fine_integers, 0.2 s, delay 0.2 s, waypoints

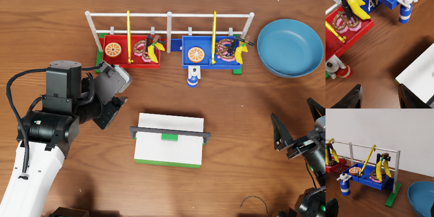R 257 -249 241, 92 39 -3, 39 -92 1, 88. L 304 142 213, 53 -46 -71, -71 -70 -7, 36. Camera 28 32 901, 33 1 -94, 1 -100 -1
25740,-24864,24075,-20391,-4253,-19768,8762,30436,14218,21275,24836,-10771,10667,3550

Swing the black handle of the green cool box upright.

25874,-25272,23806,-20582,-3921,-19779,8718,31013,16612,21759,24431,-8478,12261,3630
